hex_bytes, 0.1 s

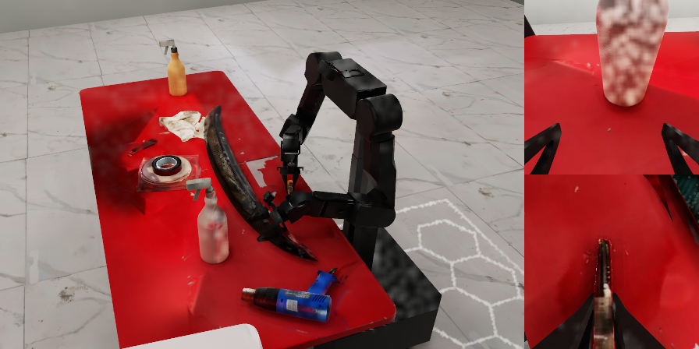R 105 1182 1622, -2 85 -53, -100 0 3, 18. L -22 1117 1316, -86 38 -33, -35 3 94, 99. Camera 1208, 0 56 83, 100 0 0

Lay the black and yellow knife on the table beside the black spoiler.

7E88098317FE8077FCFFF80080080080080080002A
